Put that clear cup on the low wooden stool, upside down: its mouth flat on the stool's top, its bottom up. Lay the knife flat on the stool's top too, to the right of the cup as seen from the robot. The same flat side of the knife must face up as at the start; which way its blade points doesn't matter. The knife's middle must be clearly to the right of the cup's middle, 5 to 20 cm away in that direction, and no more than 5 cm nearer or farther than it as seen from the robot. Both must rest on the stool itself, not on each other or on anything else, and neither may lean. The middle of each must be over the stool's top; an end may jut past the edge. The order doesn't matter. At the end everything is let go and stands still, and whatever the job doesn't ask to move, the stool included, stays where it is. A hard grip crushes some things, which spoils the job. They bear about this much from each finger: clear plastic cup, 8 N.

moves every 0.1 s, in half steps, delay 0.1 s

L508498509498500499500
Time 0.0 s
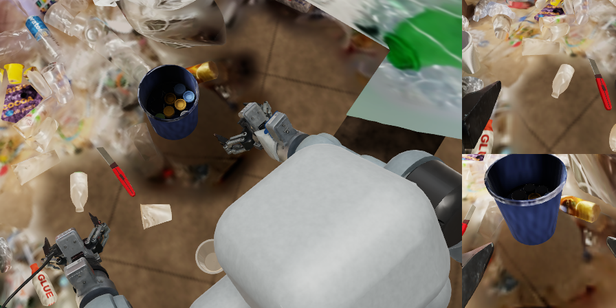C572 R494814377442562553567499574102e615755287 L410807313454556569584503553101e492759184

L517496520495500496500
L534498544491498492500e474518528
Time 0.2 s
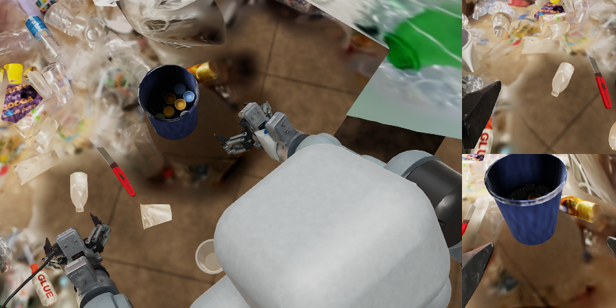C572 R494814377442562553567499574102e615755287 L411808313454557568584503554101e491760185

L543502557486498491500e467528545
L553528568485502490485
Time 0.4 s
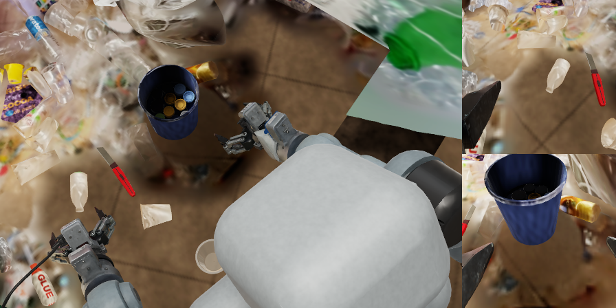C572 R494814377442562553567499574102e615755287 L414809317455562564583503555101e489762189

L553552568485500487485
L549584560480500486475
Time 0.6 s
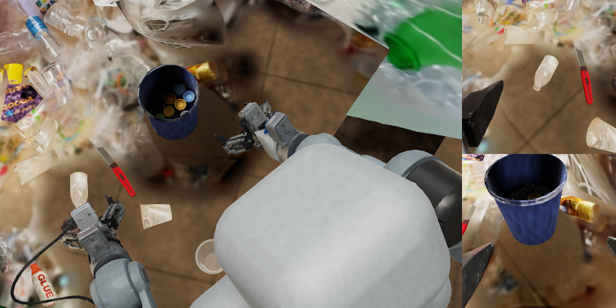C572 R494814377442562553567499574102e615755287 L420812324458567561583502556094e482765194

L543594554478502489483e398514568
L544602553479500488476e433516582
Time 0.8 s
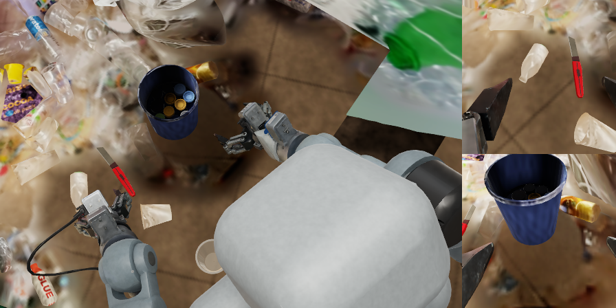C572 R494814377442562553567499574102e615755287 L425820330461573556583501556079e470766199

L538600551478500489483
L538592545481500489476
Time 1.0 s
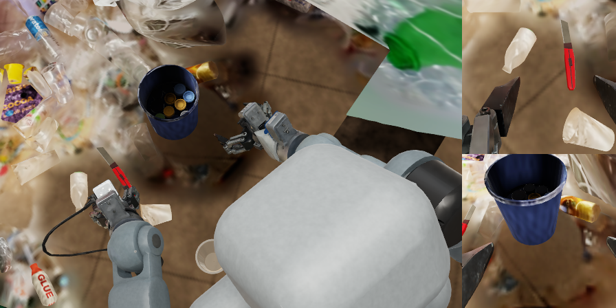C572 R494814377442562553567499574102e615755287 L429830335465579550583502556065e464768207

L533582541483498489483
L521560525486498491489e475502558
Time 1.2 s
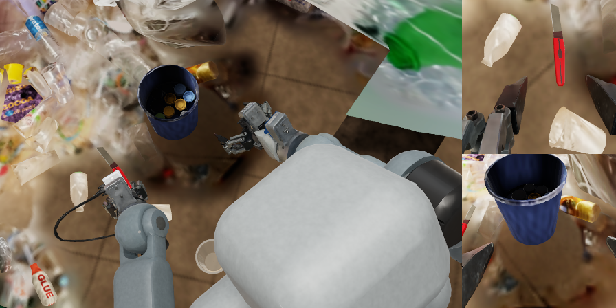C572 R494814377442562553567499574102e615755287 L433839340468583545583501556051e463770216

L511538517491500495500e468496538
L499516507
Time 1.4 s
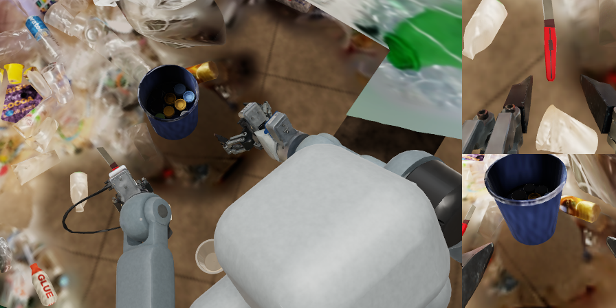C572 R494814377442562553567499574102e615755287 L436844343471586541582500557045e461770221

L498508499
hold
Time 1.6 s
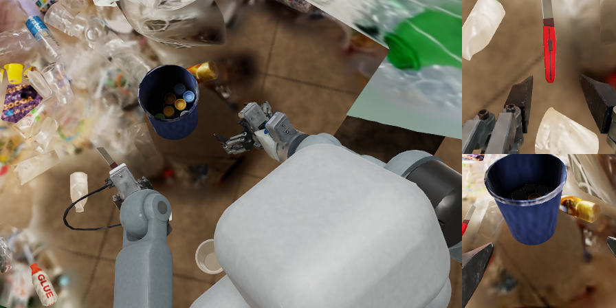C572 R494814377442562553567499574102e615755287 L435846344471587541582501557045e459770223

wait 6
L496520505498500499500
L493538512496500499500
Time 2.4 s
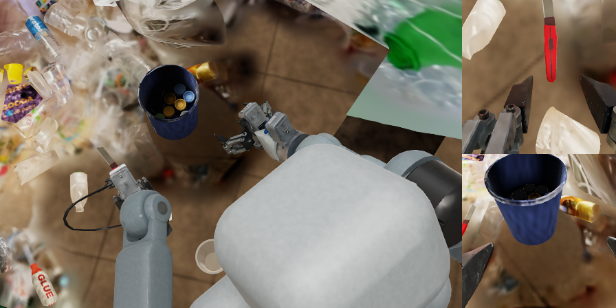C572 R494814377442562553567499574102e615755287 L435847343471587540582501557045e459770223

L489566519491500495495
L487584525491500492495e459488567
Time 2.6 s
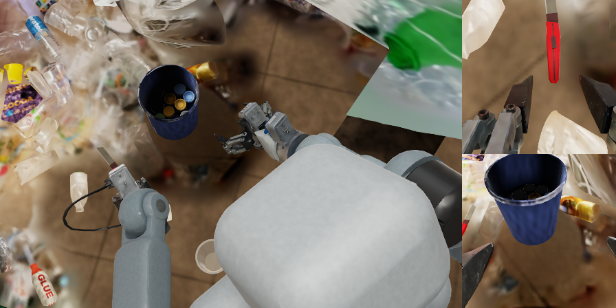C572 R494814377442562553567499574102e615755287 L434852345472588538582502557044e458769227

L483580517491498495495e451482561
L479566509492500501500
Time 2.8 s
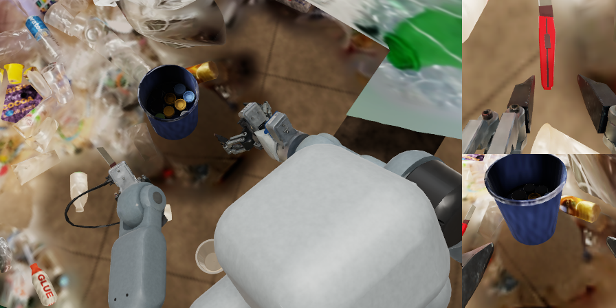C572 R494814377442562553567499574102e615755287 L434860348475590536582500557040e455768233

L491544505
L499528504
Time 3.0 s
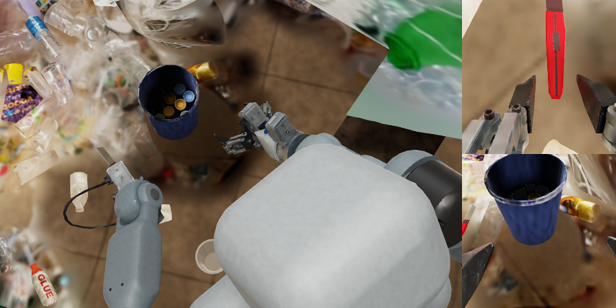C572 R494814377442562553567499574102e615755287 L432866348474591534582502557039e452767237

L499514504500500500470e470486514
L502506504500502500470e464484512
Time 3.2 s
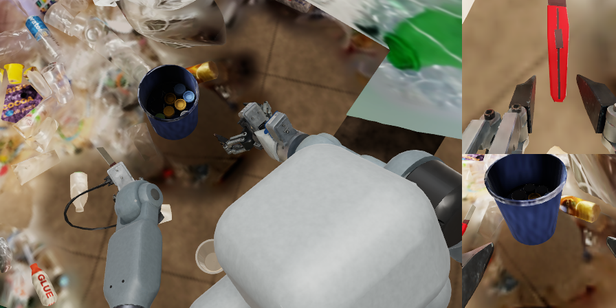C572 R494814377442562553567499574102e615755287 L432868348475591533582501558034e451767239

L493500502500504503480
L499500502500500500494
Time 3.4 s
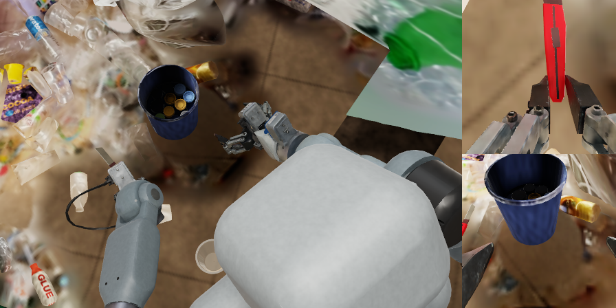C572 R494814377442562553567499574102e615755287 L432869349475591534582502557016e448765240

L502500501500500500494
L500500500500500500493
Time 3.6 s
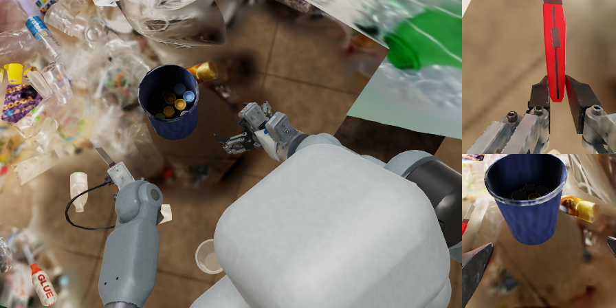C572 R494814377442562553567499574102e615755287 L431869349475591534582502557016e448765240

L504472498
L507444495
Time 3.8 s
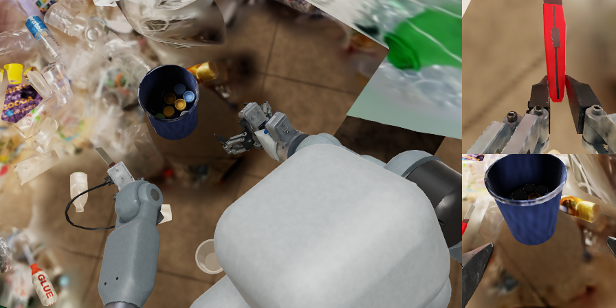C572 R494814377442562553567499574102e615755287 L432868348475591533582502557016e448765239

L508410499
L511394499e462484468
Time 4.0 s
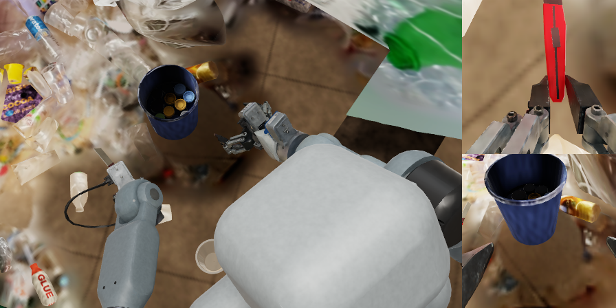C572 R494814377442562553567499574102e615755287 L432862347474591532582503557016e446765236

L509430505e466484484
L503470513
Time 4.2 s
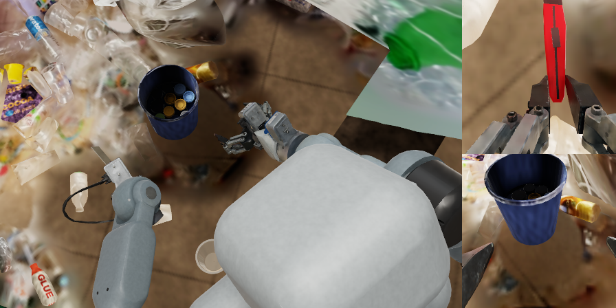C572 R494814377442562553567499574102e615755287 L433853346475591533582502558016e444764233

L505496504
hold
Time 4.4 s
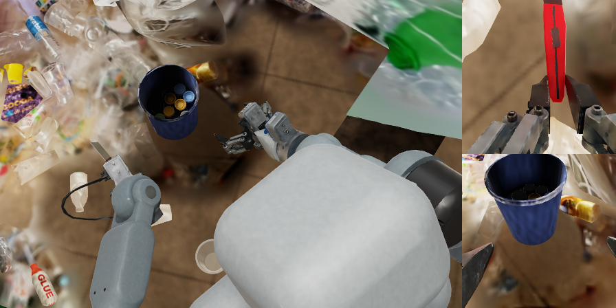C572 R494814377442562553567499574102e615755287 L433851347475591533582502557016e442763233

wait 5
L501490498500506503490
L501482498502512507490
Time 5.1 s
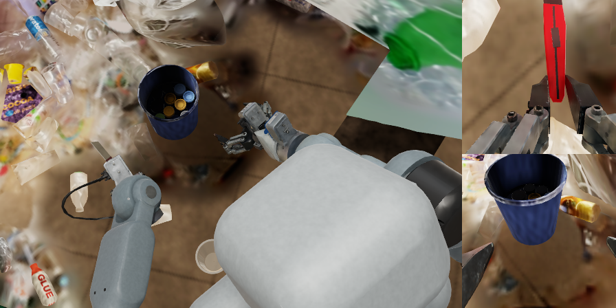C572 R494814377442562553567499574102e615755287 L433851347475591534583502556016e442763233

L503464497505528512490e440466481
L507448495506540518490e417448475
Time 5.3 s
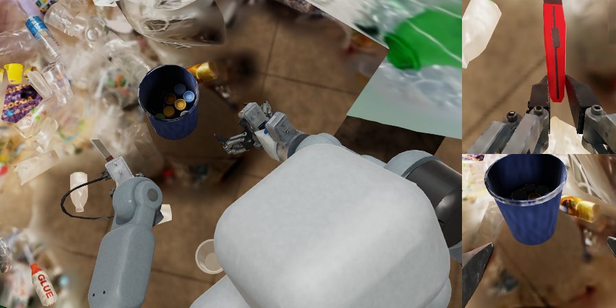C572 R494814377442562553567499574102e615755287 L433849346474589536586504551016e439761231

Re510494516 L503432497508548525490
Re510494519 L513428500509552523490
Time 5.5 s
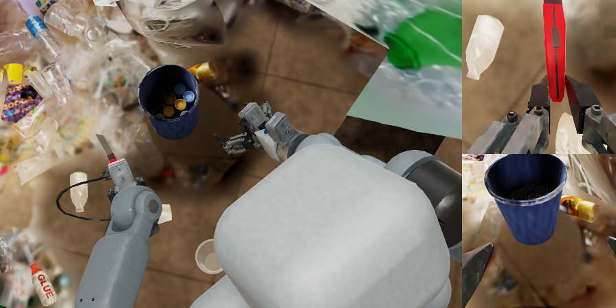C572 R494814377443563553567499574102e615755287 L433843345473586542592511538016e431756228

L514430493509552523490
L509430495508550525490e419418484
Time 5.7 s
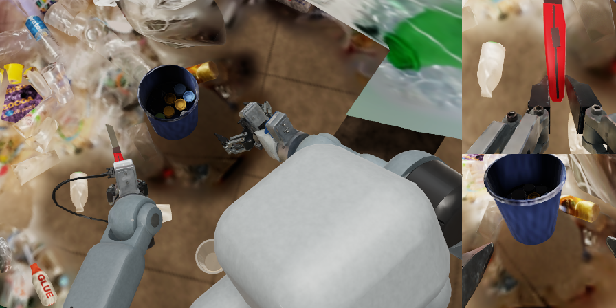C572 R494814377443563553567499574102e616754289 L434836345474582550596518520016e424750225

R493500489504494501500 L511430493506550524490e421410491
R488500480509488502500 L508426496508552525490
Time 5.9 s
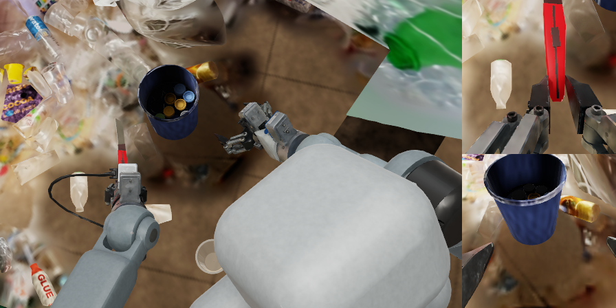C572 R494814377442562553566498575102e616754289 L435829344477579557596526503016e416742223

R479504456517476499491e534476531 L508430494509552523490
R468504439524466499491e537470539 L509430492509552523490
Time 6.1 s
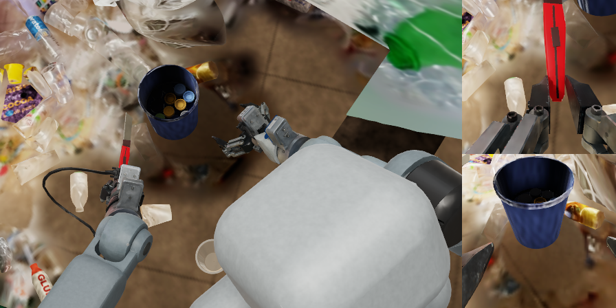C572 R492813374438559553562495578101e618753290 L435822344481575564592536486016e410734221

R461504423528460500485 L506438490508550525490
R462508418531456500490 L510446488508548525490e466424484
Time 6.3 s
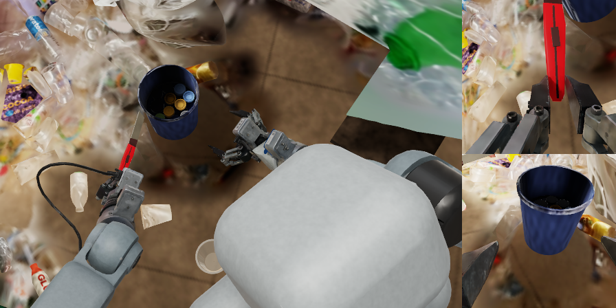C572 R487812368431553550551486585092e622750294 L436815343487571569584544470016e405726218

R460508417531456500486 L514478478508548525490e476438485
R460506420533456501490 L516504469508550525490
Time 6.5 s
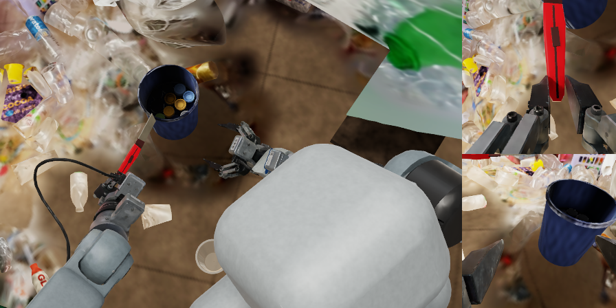C572 R483812359423547544537475590084e624748298 L437810342494567574573553457016e402719216

R458504420533456501485 L518536457503548524490
R461506423531456500490 L513548456505548525490
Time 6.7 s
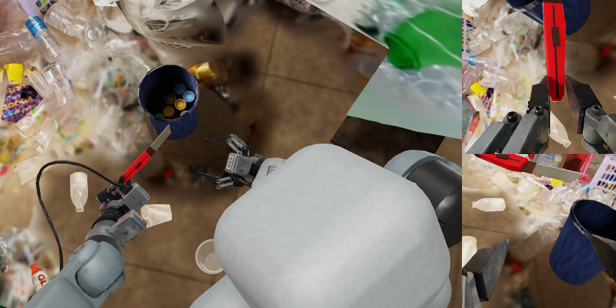C572 R479812350416541537522463590076e624748302 L440811338502565576558561446016e401715215

R461504423533456501486 L513552456505544522490
R461504425533456501490 L508550457505540522490
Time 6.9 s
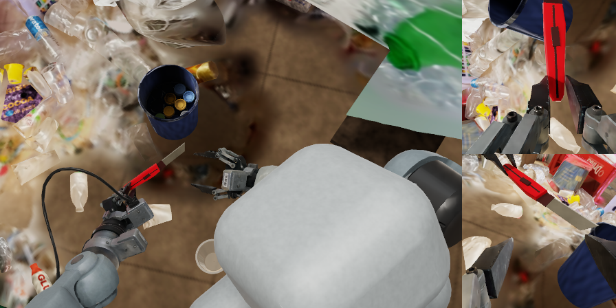C572 R474812341411536527507452587067e623748306 L443816334511563577542567439016e401713214

R459508431530460502486 L503536471501528517490
R458506441527462502490 L494524482501516511490
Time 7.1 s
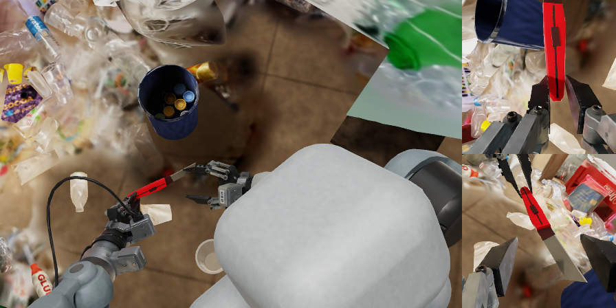C572 R470813333407533517494441581059e621749310 L445820330517563576528571435016e400712214

R456518466520472501491 L495508496502508504490e504506493
R452526491514482502495 L496504499e504506493
